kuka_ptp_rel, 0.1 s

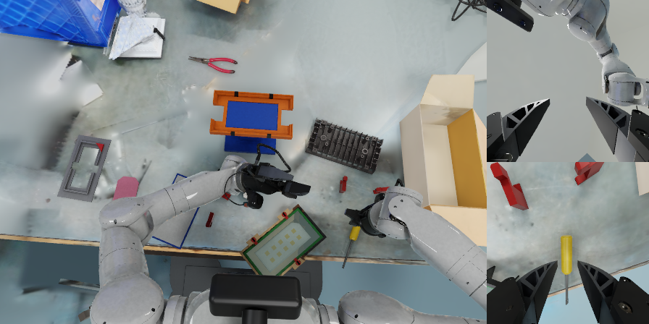R joints -65 7 38 -130 154 28 -63, 229 -322 54, -1 0 -100, -36 -93 0, 34. L joints 46 -65 -10 -81 64 -46 76, 288 -95 318, -25 -61 75, -21 -72 -66, 72. Camera 99 18 1038, 31 2 -95, 5 -100 0

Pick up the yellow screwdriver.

R: GRIP(34.0)
L: GRIP(73.1)
